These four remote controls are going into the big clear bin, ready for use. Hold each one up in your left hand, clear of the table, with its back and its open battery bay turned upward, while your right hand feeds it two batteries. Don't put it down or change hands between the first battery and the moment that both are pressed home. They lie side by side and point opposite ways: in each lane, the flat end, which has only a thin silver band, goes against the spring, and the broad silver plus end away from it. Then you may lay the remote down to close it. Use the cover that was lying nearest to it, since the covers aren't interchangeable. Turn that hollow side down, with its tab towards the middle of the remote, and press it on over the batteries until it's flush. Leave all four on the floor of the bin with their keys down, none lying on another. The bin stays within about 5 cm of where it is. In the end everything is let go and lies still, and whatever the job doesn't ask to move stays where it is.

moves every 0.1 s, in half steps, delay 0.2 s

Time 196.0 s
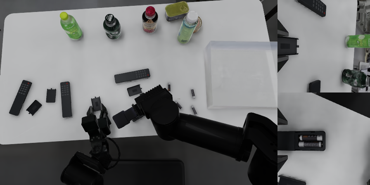C579 R505706277500600501450500586056e569616234 L451709279479552582597500525037e428643163

R506498502 L500502498500500500486
R506498502
R504500502
hold
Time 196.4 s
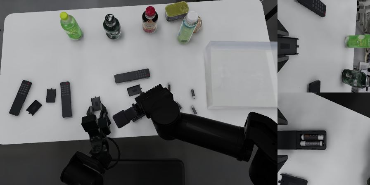C579 R505706278501600501450500587056e570616234 L451709279478552582597500525037e428643163

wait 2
R501466510498500502500 L502470498500504502490
R503434518496498504500 L502438500500506506490
R499398528495496512500 L502430504505524526490
R497382526493494516500 L506442504508542542490e415476518
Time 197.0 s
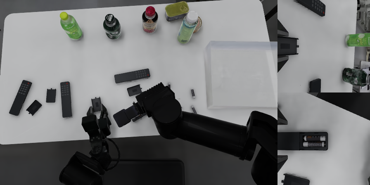C579 R506702278501600499450501587056e571614235 L452706278479553582597501524037e425642163

R497372526493494520500 L508446500509554557490e400468531
R495370518491494522500 L512436505515562567490
R491372510491494520500 L518438505518562569490
R484372503493494518500 L518444503522560569490
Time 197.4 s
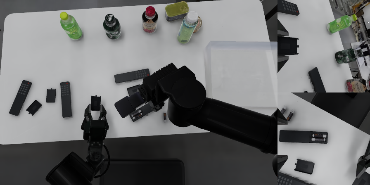C579 R506679282490599491446502584056e579605238 L454694278490544589594534494037e410637166

R457396482495494514500 L522448501524558569490
R436418467500496508500e477492513 L522450501528554570490
R428454454 L524450501534552570490
R432476456 L524454501536550570490
